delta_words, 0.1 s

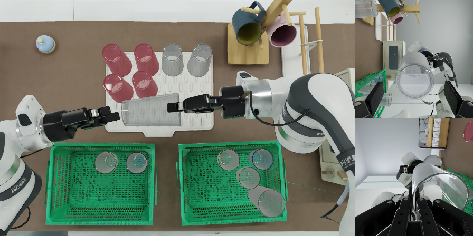R -3 543 83, -99 7 -8, 7 100 1, 6. L -146 582 75, 97 1 23, 1 -100 1, 87. Camera 879, 2 99 11, 100 -2 0

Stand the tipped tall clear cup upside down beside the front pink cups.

R left 2 up 3 near 3 tipaway 0 close 6 L up 4 away 1 tipaway 0 open 1
